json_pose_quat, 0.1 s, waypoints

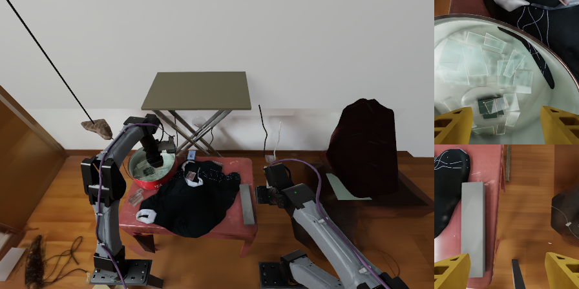R 246 -249 149, 49 2 -87, 5 -100 1, 61. L 433 235 119, 5 -8 -100, -94 -34 -2, 54. Camera -91 -66 830, 66 3 -75, 2 -100 -2
{"right": {"position": [0.246, -0.249, 0.149], "rotation": [0.004, -0.967, -0.024, -0.253], "gripper": 0.061}, "left": {"position": [0.433, 0.235, 0.119], "rotation": [0.019, 0.816, -0.576, 0.041], "gripper": 0.054}}

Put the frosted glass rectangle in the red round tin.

{"right": {"position": [0.245, -0.248, 0.148], "rotation": [0.005, -0.968, -0.027, -0.250], "gripper": 0.062}, "left": {"position": [0.415, 0.165, 0.119], "rotation": [-0.003, 0.675, -0.737, 0.033], "gripper": 0.055}}
